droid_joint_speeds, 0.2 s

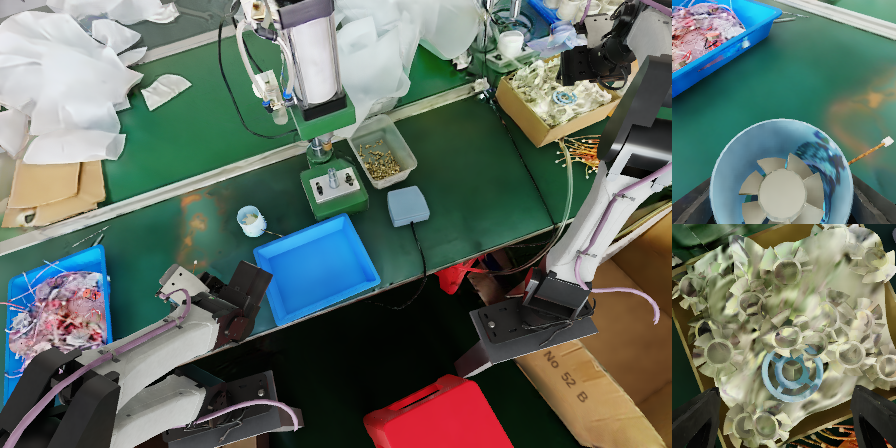R joints -36 114 98 -47 -11 -21, 412 -571 155, 47 -10 -88, -22 -98 0, 66. L joints -40 71 17 -28 -63 -78, 212 328 79, 63 64 -45, 70 -71 -3, 51. Camera -110 30 809, 46 -3 -89, -26 -96 -10

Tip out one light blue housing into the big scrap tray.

[0.00, 0.00, 0.00, 0.00, 0.00, 0.00, 0.26, -0.02, 0.01, 0.02, -0.03, 0.00, -0.03, 0.51]
